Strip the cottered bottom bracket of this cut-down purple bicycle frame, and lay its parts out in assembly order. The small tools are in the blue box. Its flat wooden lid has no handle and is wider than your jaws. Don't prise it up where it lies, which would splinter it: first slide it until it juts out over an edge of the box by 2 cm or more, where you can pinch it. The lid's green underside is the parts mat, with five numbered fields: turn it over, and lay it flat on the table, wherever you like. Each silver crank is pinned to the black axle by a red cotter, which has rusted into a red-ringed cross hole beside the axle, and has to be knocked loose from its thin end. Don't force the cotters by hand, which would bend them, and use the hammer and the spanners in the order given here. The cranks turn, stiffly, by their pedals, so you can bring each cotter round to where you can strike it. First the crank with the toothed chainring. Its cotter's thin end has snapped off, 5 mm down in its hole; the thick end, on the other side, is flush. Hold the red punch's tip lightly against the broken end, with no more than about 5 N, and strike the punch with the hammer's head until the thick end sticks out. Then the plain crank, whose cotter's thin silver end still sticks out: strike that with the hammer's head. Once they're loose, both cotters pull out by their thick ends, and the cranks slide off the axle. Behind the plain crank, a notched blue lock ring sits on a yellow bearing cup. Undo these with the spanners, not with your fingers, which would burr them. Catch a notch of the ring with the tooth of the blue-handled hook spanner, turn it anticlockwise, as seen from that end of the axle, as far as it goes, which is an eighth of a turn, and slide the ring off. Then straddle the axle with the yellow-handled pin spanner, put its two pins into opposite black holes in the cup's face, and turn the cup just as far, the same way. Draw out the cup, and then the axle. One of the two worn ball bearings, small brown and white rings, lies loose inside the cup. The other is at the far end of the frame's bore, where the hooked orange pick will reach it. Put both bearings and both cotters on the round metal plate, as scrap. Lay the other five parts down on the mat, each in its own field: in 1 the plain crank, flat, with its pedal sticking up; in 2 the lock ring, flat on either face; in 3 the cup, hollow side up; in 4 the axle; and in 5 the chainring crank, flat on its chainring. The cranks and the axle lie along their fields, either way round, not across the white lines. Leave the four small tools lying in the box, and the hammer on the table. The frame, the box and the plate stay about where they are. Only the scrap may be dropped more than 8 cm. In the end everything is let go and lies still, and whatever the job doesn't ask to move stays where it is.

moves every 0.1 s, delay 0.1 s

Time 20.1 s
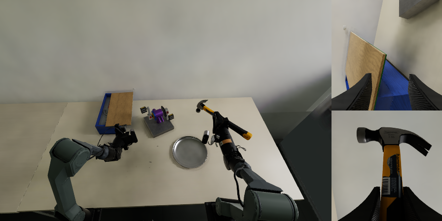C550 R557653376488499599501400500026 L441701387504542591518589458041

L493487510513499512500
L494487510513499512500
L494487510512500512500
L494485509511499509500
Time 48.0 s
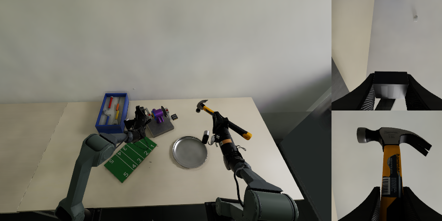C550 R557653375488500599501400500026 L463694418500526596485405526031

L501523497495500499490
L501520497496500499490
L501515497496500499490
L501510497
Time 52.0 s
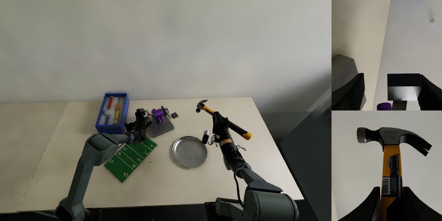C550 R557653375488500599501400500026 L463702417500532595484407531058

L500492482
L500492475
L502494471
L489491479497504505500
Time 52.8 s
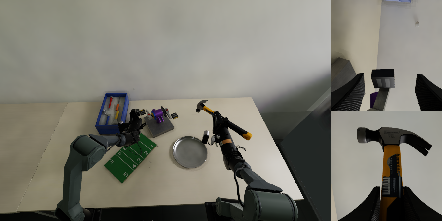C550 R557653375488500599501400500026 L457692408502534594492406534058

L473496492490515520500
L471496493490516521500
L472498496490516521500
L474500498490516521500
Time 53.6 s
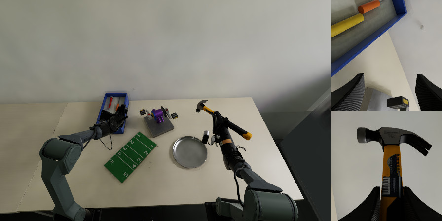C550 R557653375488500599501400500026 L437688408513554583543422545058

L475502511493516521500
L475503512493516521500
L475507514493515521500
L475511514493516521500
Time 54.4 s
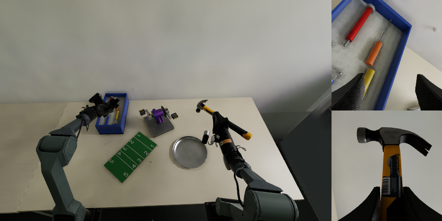C550 R557653375488500599501400500026 L420686419512568573584453529058

L478513528494515521500
L478514530494515521500
L485513518495510515500
L486514516495509513500
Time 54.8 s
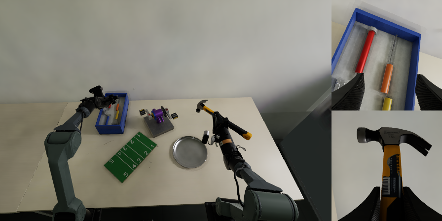C550 R557653375488500599501400500026 L412687429508572569595473516058

L487513517496508513500
L487513518496508513500
L488513511496506510500
L489513508496505509500
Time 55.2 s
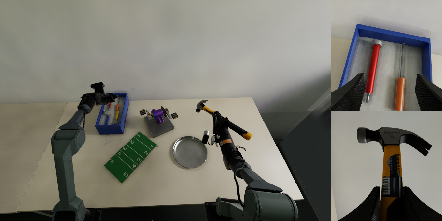C550 R557653375488500599501400500026 L409688435506574567598484509058

L490513507496504508500
L491513507496504507500
L492513506496503506500
L492512505496503506500
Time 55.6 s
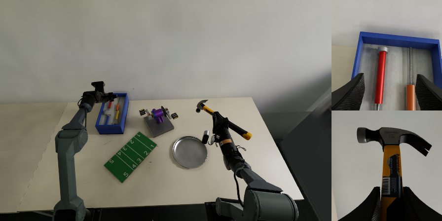C550 R557653375488500599501400500026 L407690439503575566600492504058

L492512504497503506500
L492512504497503506500
L493512503497502505500
L494511501496501503500
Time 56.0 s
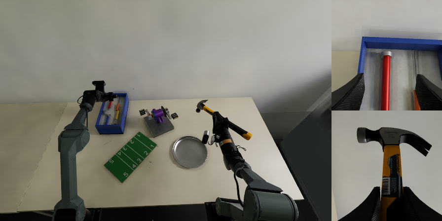C550 R557653375488500599501400500026 L405691441501575566600498501058

L496510499496501502500
L497509498497500501500
L497509497
L497509498
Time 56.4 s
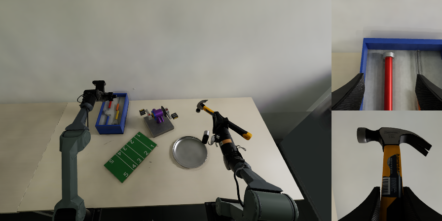C550 R557653375488500599501400500026 L405691441501576565600499500058

L497509498
L498508498
L498507498
L499505498
L500504498
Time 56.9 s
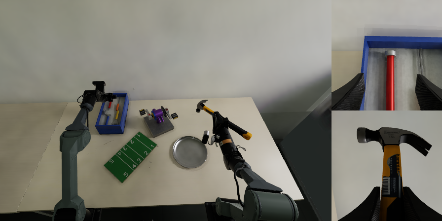C550 R557653375488500599501400500026 L404692441500576565600499500058

L500503499
hold
hold
hold
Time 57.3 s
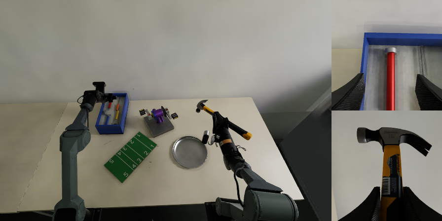C550 R557653375488500599501400500026 L404694440500577564600499500058

L500497501
L500498501
L500498500
L500498500
hold
L500498501
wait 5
L500499500500500500466
L500499500500500500466
L502510503500500500481
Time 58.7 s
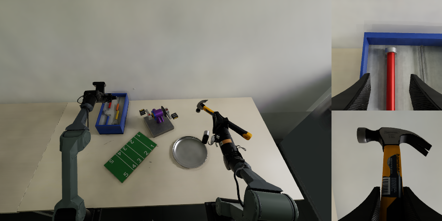C550 R557653375488500599501400500026 L404694440500577564600499500035

L503519505
L503519505
L503520505
L503517505
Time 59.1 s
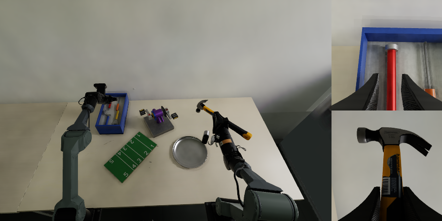C550 R557653375488500599501400500026 L404699441500578562600500500025

L503514506
L503513505
L503510503
L503508502
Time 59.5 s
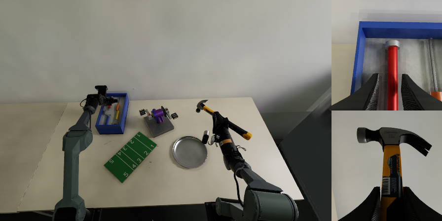C550 R557653375488500599501400500026 L404703442500578563600500501025

L503507502
L503509502
L503513501
L503513500
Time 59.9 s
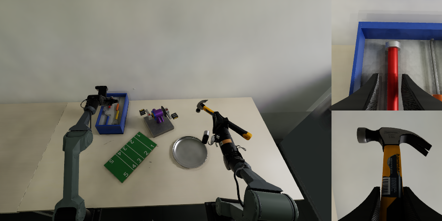C550 R557653375488500599501400500026 L404704443500577564600500501025

L503512500
L503509499
L503507500
L503506500
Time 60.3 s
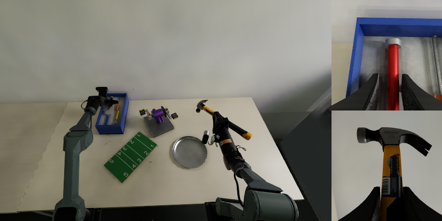C550 R557653375488500599501400500026 L404706443500577564600500501025

L503505500
L503505500
L503504499
L503503499
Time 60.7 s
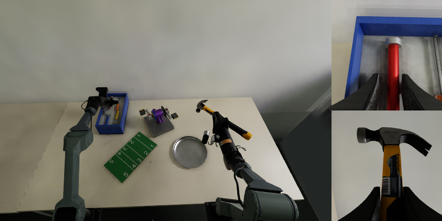C550 R557653375488500599501400500026 L404706443500577564600500501025

L502501500
L502501499
hold
hold
L501500499500501500476
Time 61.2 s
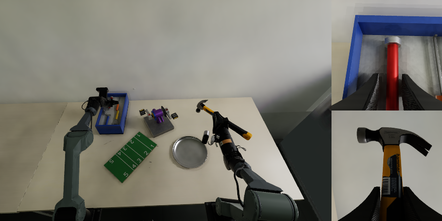C550 R557653375488500599501400500026 L404707443500577564600500501025

L501501499500501500476
L501501499500501500489
L501501499499500500489
L501501499499500500489
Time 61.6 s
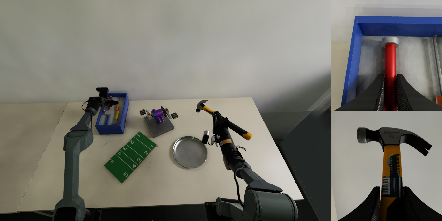C550 R557653375488500599501400500026 L404707443500576565600500501012

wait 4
L500486497
L500471495
L500456489
L499440486
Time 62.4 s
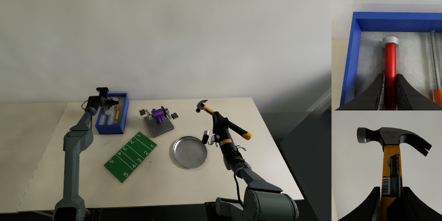C550 R557653375488500599501400500026 L405705440500580560600500500012

L498449477505500500490
L497467468505500500490
L497484463505500500490
L498489476506500500490
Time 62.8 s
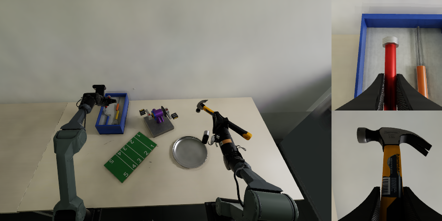C550 R557653375488500599501400500026 L405694430500580560600500500012

L498487477507499499490
L498485474507499499490
L498485468507500500490
L498485478507500500490
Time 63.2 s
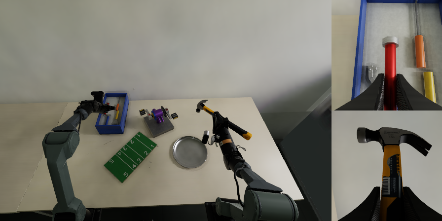C550 R557653375488500599501400500026 L406696416501581559600500499012

L499486478507500500490
L499488473506500500490
L499489467506500500490
L499489477506500500490
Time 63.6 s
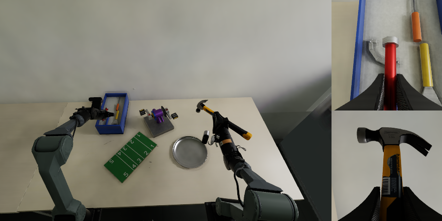C550 R557653375488500599501400500026 L407696405501581559600500498012

L499489477507500499490
L500491473506500499490
L499493467506500500490
L498492478506499500490
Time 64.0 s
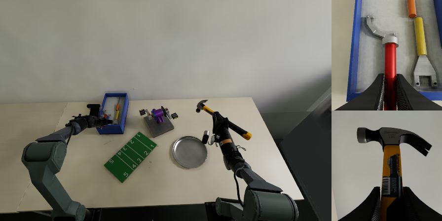C550 R557653375488500599501400500026 L408697395502580559600499497012

L499493478506499500490
L500494474506499500490
L500497467506499500490
L499496477506499501490
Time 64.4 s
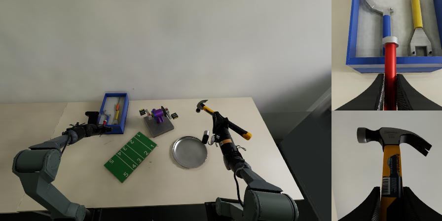C550 R557653375488500599501400500026 L409698383502580559600499497012

L501500479506500501490
L502504478506501500490
L504510471505501500490
L502505481506501500490
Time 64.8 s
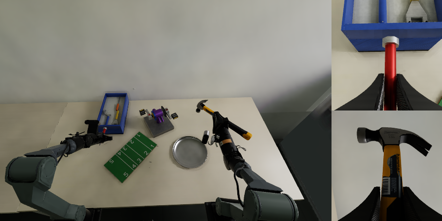C550 R557653375488500599501400500026 L410702372502580559600500496012

L504510498506501499490
L507518513506502499490
L509524518506502499490
L507519514505501499490
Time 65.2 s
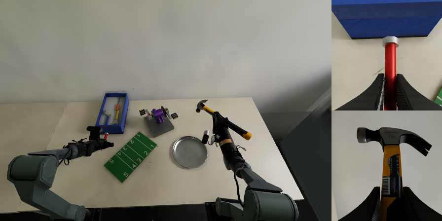C550 R557653375488500599501400500026 L413710370504580560600500494012

L502516511505500499490
L499515508504499499490
L498514506504499500490
L498512505503499500490
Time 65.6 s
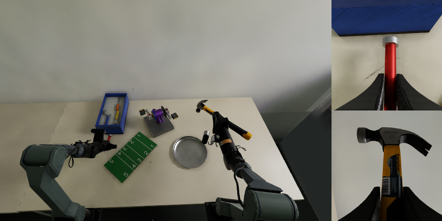C550 R557653375488500599501400500026 L414717371505579561600499493012

L498509505504499500490
L498508505504499500490
L498506505504500500490
L498505505504500500490
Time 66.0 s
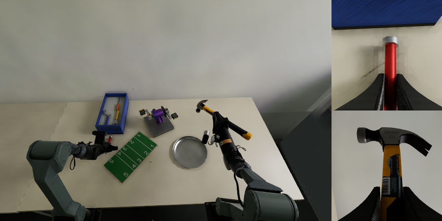C550 R557653375488500599501400500026 L413721371504579561600500493012

L498504504503499499490
L498505504503499500490
L498503504503499500490
L498502503
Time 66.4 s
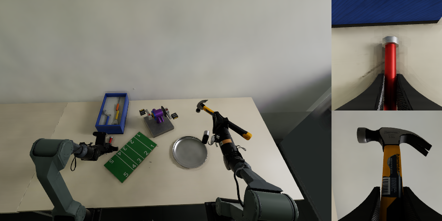C550 R557653375488500599501400500026 L414723372504578562600500494012

L498501502
L498501501
L498501501
L498501501
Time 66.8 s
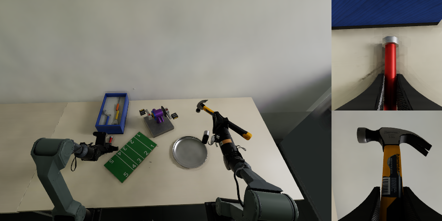C550 R557653375488500599501400500026 L413723372504578563600500494012

L498501500
L498501499
L498501499
L498501499
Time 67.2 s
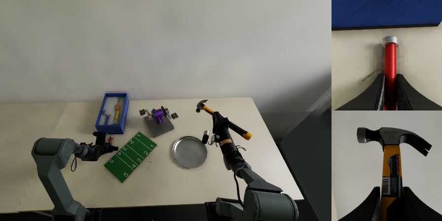C550 R557653375488500599501400500026 L413723373504577564600500494012

hold
hold
L500501499500500500517
L500501499500500500517
L500500499500501500512
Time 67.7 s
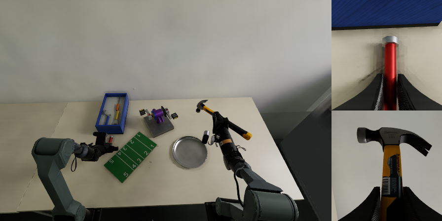C550 R557653375488500599501400500026 L414723373504577564600500494027

hold
hold
hold
L500496501493500500500
